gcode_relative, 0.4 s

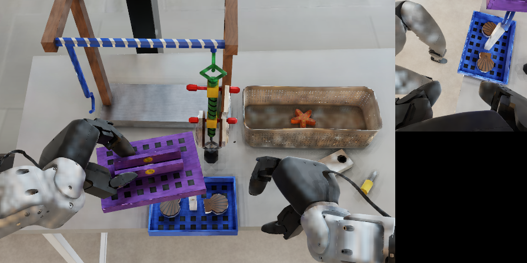R 272 -66 83, -13 55 -83, 95 31 5, 47, tips -23 70 126, -21 125 117, -53 60 57. L 291 129 159, 14 -61 -78, 97 24 -1, 25, tips 2 66 127, 2 99 131, 42 40 58. Camera -3 -1 702, 55 5 -83, 6 -100 -2

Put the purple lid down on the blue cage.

T1 G91 G1 X0.0 Y0.0 Z0.0 A0.0 B0.0 C0.0 S52.7
T2 G91 G1 X2.3 Y-24.0 Z-1.4 A-0.1 B-0.2 C-5.3 S0.0
